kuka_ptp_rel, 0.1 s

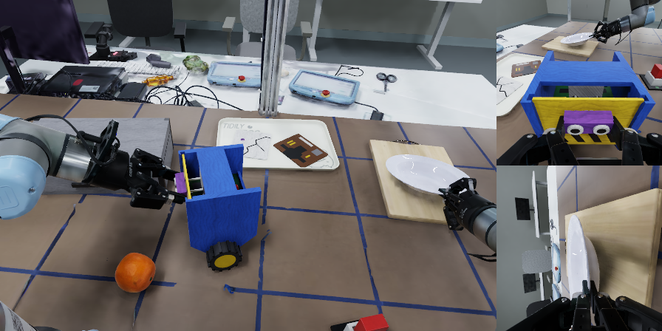R joints 54 -75 126 -22 58 -106, 570 -444 86, 91 0 -42, -42 1 -91, 5. L joints -64 -83 -140 -57 33 104, 431 181 172, 27 -80 -54, -94 -33 0, 60. Camera -30 24 642, 76 3 -65, 7 -100 4

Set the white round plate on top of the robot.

R: PTP_REL {A1 -0.08, A2 0.06, A3 0.15, A4 -0.34, A5 -0.17, A6 0.19}
R: GRIP(0.0)
L: GRIP(19.8)
